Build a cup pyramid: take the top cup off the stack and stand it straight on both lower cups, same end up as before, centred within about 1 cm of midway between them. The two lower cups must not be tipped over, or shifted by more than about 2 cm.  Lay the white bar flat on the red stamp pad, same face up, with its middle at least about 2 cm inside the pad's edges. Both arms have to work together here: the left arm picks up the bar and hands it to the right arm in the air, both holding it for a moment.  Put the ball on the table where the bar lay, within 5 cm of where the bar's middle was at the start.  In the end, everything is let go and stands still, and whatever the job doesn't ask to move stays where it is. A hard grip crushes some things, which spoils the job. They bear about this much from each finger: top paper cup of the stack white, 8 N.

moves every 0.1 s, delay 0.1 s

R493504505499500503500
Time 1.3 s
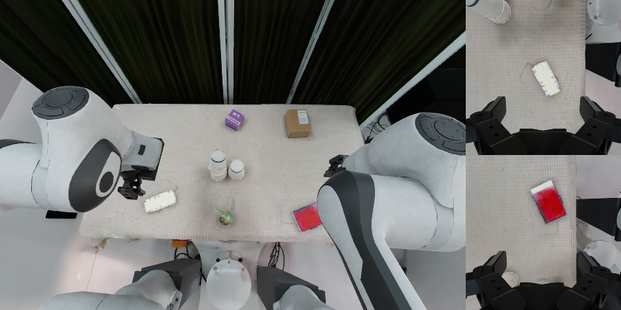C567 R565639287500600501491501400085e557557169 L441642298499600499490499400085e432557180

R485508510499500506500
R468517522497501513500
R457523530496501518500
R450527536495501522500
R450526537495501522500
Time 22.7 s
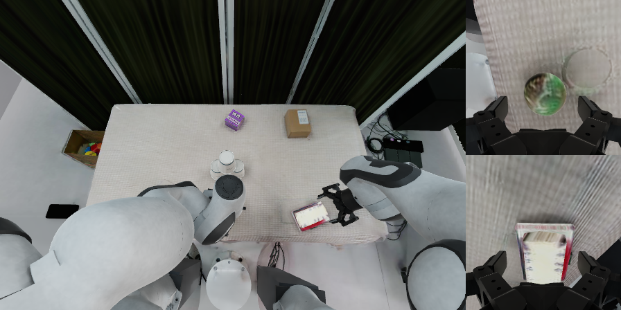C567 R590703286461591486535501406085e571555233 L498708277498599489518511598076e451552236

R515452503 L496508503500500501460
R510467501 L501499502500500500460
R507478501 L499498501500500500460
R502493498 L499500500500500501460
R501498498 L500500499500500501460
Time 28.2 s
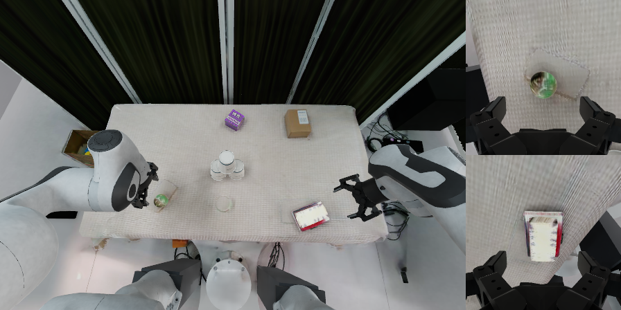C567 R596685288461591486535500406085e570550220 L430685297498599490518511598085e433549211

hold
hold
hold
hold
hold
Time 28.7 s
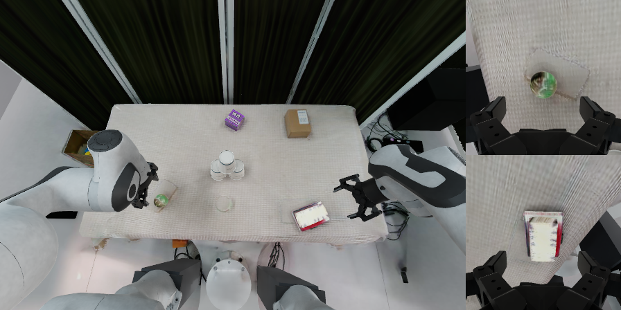C567 R596685288461591486535500406085e570550220 L430685297497599490518511598085e433549211

hold
hold
hold
hold
hold
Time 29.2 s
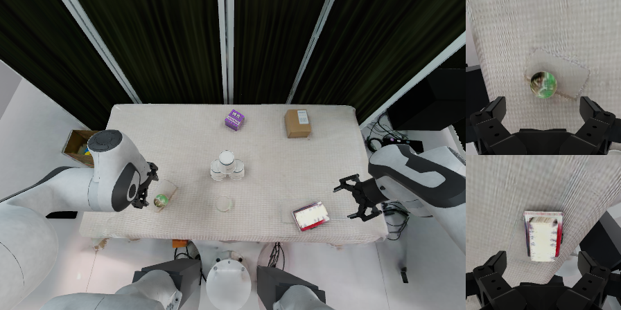C567 R596685288461591486535500406085e570550220 L430685297497599490518511598085e433549211

done
